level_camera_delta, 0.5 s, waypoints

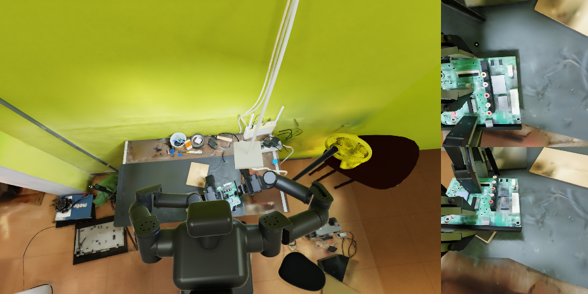R 117 1280 242, -39 91 -10, 88 41 25, 25. L 20 1291 213, 31 95 8, 91 -33 26, 48. Camera 1352, 1 92 40, 100 -1 0

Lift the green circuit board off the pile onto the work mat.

R481505604499505502498 L487505613500505498496
